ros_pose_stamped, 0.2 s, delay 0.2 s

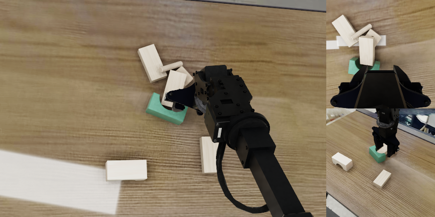R 312 14 59, 13 -3 -99, -21 -98 0, 43. Camera 150 199 725, 23 -20 -95, -4 -98 19
pose: {position: {x: 0.3122, y: 0.0138, z: 0.0592}, orientation: {x: 0.992, y: -0.106, z: 0.068, w: 0.005}}
gripper: {position: 0.0432}

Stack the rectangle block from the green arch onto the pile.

pose: {position: {x: 0.3356, y: 0.0294, z: 0.0575}, orientation: {x: 0.987, y: -0.127, z: 0.094, w: 0.007}}
gripper: {position: 0.0439}
